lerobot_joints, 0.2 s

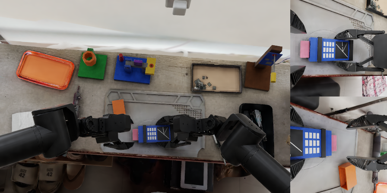R joints -18 -32 53 -87 1 9 50, 323 4 20, -6 74 -67, 100 8 0, 58. L joints -58 60 -100 -111 34 23 -20, 316 104 58, 5 -58 -81, -100 -8 0, 62. Camera 155 48 1155, 26 1 -97, 4 -100 0
{"right_j1.pos": -18.3, "right_j2.pos": -31.6, "right_j3.pos": 52.6, "right_j4.pos": -86.8, "right_j5.pos": 1.3, "right_j6.pos": 9.2, "right_j7.pos": 50.4, "right_grip.pos": 62, "left_j1.pos": -57.8, "left_j2.pos": 59.6, "left_j3.pos": -99.8, "left_j4.pos": -111.3, "left_j5.pos": 33.7, "left_j6.pos": 22.6, "left_j7.pos": -20.5, "left_grip.pos": 66}

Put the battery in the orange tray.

{"right_j1.pos": -18.3, "right_j2.pos": -31.6, "right_j3.pos": 52.6, "right_j4.pos": -86.8, "right_j5.pos": 1.3, "right_j6.pos": 9.2, "right_j7.pos": 50.4, "right_grip.pos": 19, "left_j1.pos": -57.8, "left_j2.pos": 59.8, "left_j3.pos": -99.9, "left_j4.pos": -111.4, "left_j5.pos": 33.6, "left_j6.pos": 22.7, "left_j7.pos": -20.4, "left_grip.pos": 66}
